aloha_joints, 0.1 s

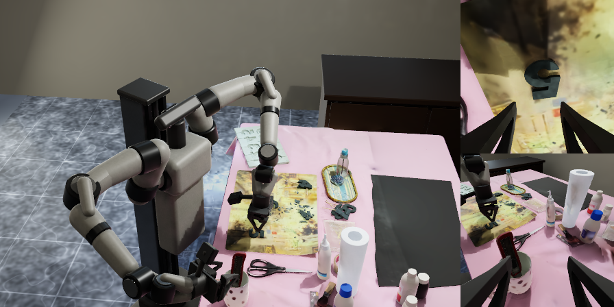R joints -70 92 -75 -96 77 -23 -79, 421 -270 234, 18 95 -27, 98 -19 1, 57. L joints -96 67 -102 -133 -18 -12 -61, 285 103 55, -1 -3 -100, -32 95 -2, 45. Torso joints 440. Base. Camera 1006 -1073 1285, -48 67 -56, 81 58 0
[-1.676, 1.169, -1.787, -2.328, -0.310, -0.207, -1.067, 0.50, -1.216, 1.606, -1.317, -1.681, 1.342, -0.395, -1.387, 0.64, 0.440, 0.000, 0.000, 0.000]

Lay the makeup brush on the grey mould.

[-1.719, 1.146, -1.724, -2.283, -0.224, -0.243, -1.105, 0.50, -1.216, 1.606, -1.317, -1.681, 1.342, -0.395, -1.387, 0.64, 0.440, 0.000, 0.000, 0.000]
